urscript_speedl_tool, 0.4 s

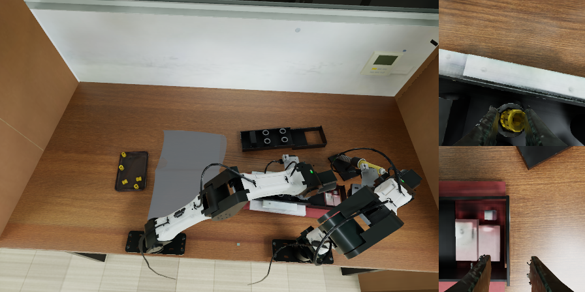R 495 830 310, 4 93 37, 99 1 -12, 29. L 247 840 369, -7 84 53, 100 4 7, 22. Camera 925, 1 85 52, 100 -2 0

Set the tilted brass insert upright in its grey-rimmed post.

speedl(in_tool([0.000, 0.000, 0.000, 0.00, 0.00, 0.00]), a=5) # right
rq_move(174) # right
speedl(in_tool([-0.001, -0.003, 0.002, 0.01, 0.00, 0.00]), a=5) # left
rq_move(175) # left
